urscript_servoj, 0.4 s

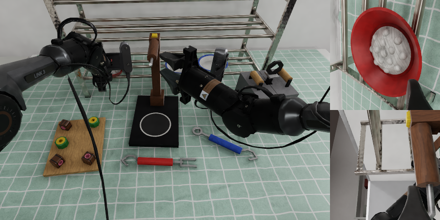R joints 36 104 -58 -8 -41 97, 418 16 246, 76 65 0, -1 1 -100, 39. L joints -14 118 -96 22 32 55, 552 203 130, 67 6 -74, -74 -6 -67, 26. Camera 0 29 528, 69 -2 -72, -3 -100 -1
servoj([0.6213, 1.8084, -1.0182, -0.1423, -0.7129, 1.6938]) # right
rq_move(156) # right
servoj([-0.2509, 2.0648, -1.6751, 0.3869, 0.5610, 0.9597]) # left
rq_move(188) # left

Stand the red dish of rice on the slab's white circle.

servoj([0.6176, 1.7945, -1.0133, -0.1281, -0.6954, 1.6622]) # right
rq_move(155) # right
servoj([-0.2478, 2.0735, -1.6786, 0.3941, 0.5556, 0.9597]) # left
rq_move(189) # left
